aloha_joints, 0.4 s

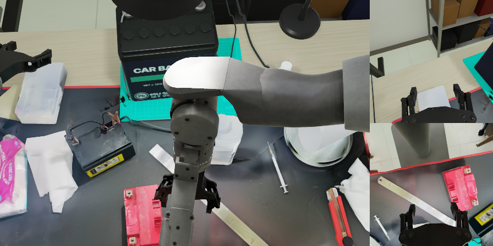R joints 101 16 -112 -101 23 -5 68, 249 16 142, -29 6 -95, 16 99 1, 72. L joints -15 36 0 -94 -26 52 -20, 574 335 142, 79 -22 -57, -27 -96 1, 72. Camera 121 22 823, 38 -1 -92, -2 -100 0
[-0.260, 0.624, 0.002, -1.646, -0.448, 0.910, -0.353, 1.00, 1.771, 0.280, -1.954, -1.757, 0.405, -0.094, 1.194, 0.99]

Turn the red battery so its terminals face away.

[-0.260, 0.624, 0.002, -1.646, -0.448, 0.910, -0.353, 1.00, 1.787, 0.043, -1.954, -1.602, 0.415, -0.186, 1.209, 1.00]
